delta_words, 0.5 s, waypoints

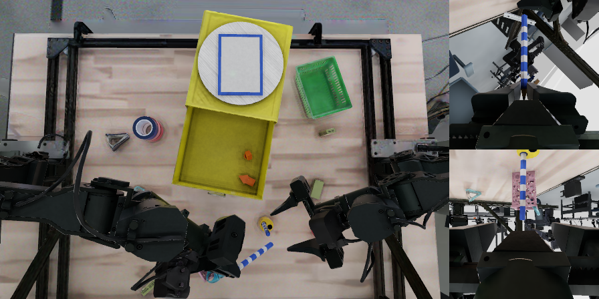R 139 548 -134, -81 43 -39, 43 -2 -90, 78. L 20 427 -171, 73 30 -61, 60 -70 38, 8. Camera 699, 2 100 8, 100 -2 0

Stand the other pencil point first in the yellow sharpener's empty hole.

R right 0 tipaway 0 open 1 L right 19 up 7 away 3 tipaway 11 tipright 5 close 8
